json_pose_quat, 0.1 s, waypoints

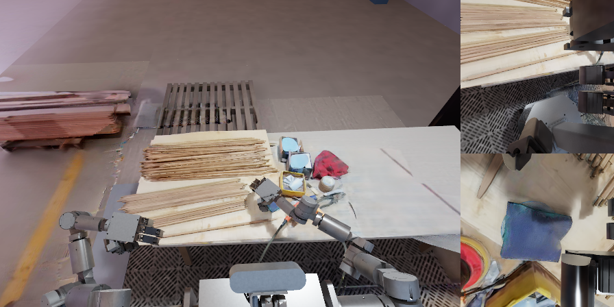R 591 -125 89, 5 -12 -99, -100 -6 -4, 110, tips -60 -34 151, -95 -159 147, -70 -178 144, -5 -90 65. L 301 400 294, 2 -9 -100, 26 -96 9, 45, tips -57 82 129, -63 133 123, -41 159 128, -11 105 33. Camera -105 78 1239, 67 -3 -74, -5 -100 -1
{"right": {"position": [0.591, -0.125, 0.089], "rotation": [0.028, 0.727, -0.684, 0.059], "gripper": 0.110, "thumb": [-0.060, -0.034, 0.151], "index": [-0.095, -0.159, 0.147], "middle": [-0.070, -0.178, 0.144], "ring": [-0.005, -0.090, 0.065]}, "left": {"position": [0.301, 0.400, 0.294], "rotation": [0.045, 0.990, 0.132, 0.006], "gripper": 0.045, "thumb": [-0.057, 0.082, 0.129], "index": [-0.063, 0.133, 0.123], "middle": [-0.041, 0.159, 0.128], "ring": [-0.011, 0.105, 0.033]}}

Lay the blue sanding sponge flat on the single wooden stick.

{"right": {"position": [0.616, -0.174, 0.077], "rotation": [0.011, 0.728, -0.683, 0.050], "gripper": 0.124, "thumb": [-0.060, -0.030, 0.152], "index": [-0.100, -0.165, 0.147], "middle": [-0.075, -0.184, 0.143], "ring": [-0.005, -0.090, 0.064]}, "left": {"position": [0.301, 0.401, 0.294], "rotation": [0.045, 0.991, 0.129, 0.005], "gripper": 0.049, "thumb": [-0.057, 0.083, 0.128], "index": [-0.063, 0.132, 0.123], "ring": [-0.011, 0.105, 0.032]}}
